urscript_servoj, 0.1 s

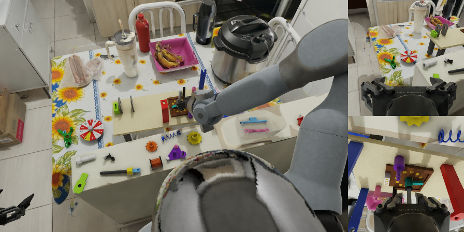R joints -118 -69 59 117 -30 -16 -31, 554 -119 220, 68 12 -72, -17 99 1, 30. L joints 143 -53 -112 -120 -52 35 52, 293 468 295, 73 -30 -61, -37 -93 2, 102. Camera 4 48 1019, 51 -13 -85, -25 -97 0
servoj([-2.0570, -1.2115, 1.0228, 2.0491, -0.5221, -0.2850, -0.5489]) # right
rq_move(181) # right
servoj([2.4993, -0.9179, -1.9623, -2.1019, -0.9019, 0.6066, 0.9132]) # left
rq_move(0) # left

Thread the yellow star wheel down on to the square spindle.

servoj([-1.9932, -1.1854, 1.0234, 2.1176, -0.5085, -0.2755, -0.5669]) # right
rq_move(179) # right
